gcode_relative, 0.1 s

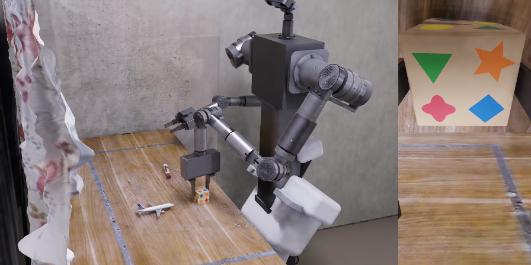R 380 -417 120, 94 1 -33, 1 -100 -1, 80. L 418 127 46, -1 -1 -100, -98 -20 1, 55. Camera 983 1680 891, -32 -88 -34, -94 34 0

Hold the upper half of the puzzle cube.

T2 G91 G1 X0.7 Y-0.2 Z0.8 A0.0 B-0.3 C-0.1 S13.3
